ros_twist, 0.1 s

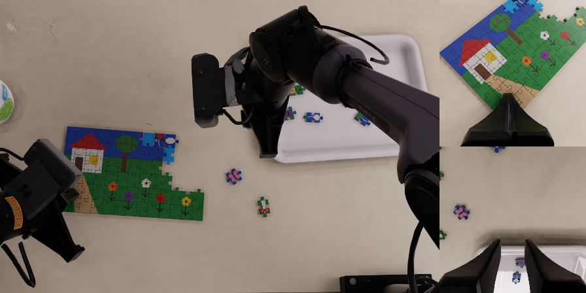R 271 -111 58, 0 1 -100, 100 8 0, 28. L 149 137 15, 34 -41 -85, -74 -67 3, 0. Camera -6 4 836, 28 -9 -96, 2 -100 9

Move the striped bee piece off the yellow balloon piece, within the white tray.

right_twist: {linear: {x: 0.039, y: -0.128, z: -0.001}, angular: {x: 0.01, y: 0.00, z: 0.12}}
right_gripper: {position: 0.028}
left_twist: {linear: {x: 0.000, y: 0.000, z: 0.000}, angular: {x: 0.00, y: 0.00, z: 0.00}}
left_gripper: {position: 0.000}
